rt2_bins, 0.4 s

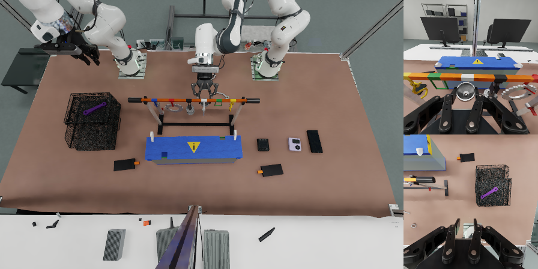R 322 -480 438, 0 0 -100, -1 -100 0, 40. L 437 42 290, 83 2 -55, 2 -100 0, 50. Camera 868 27 1050, -31 0 -95, -1 100 0

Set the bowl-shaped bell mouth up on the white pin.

0 128 128 128 128 128 128 139 135 128 124 128 129 128 226
